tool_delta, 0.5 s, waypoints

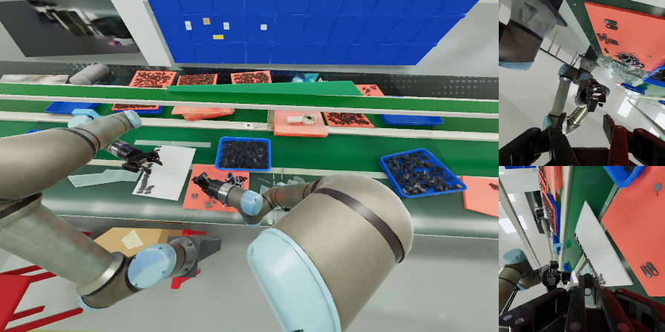R -240 593 217, -83 38 41, 17 87 -46, 13. L -420 553 268, 90 0 -44, 40 42 81, 55. Camera 773, 0 90 44, 100 0 0

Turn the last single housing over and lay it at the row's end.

R488480479536486510499 L500500500500500500499
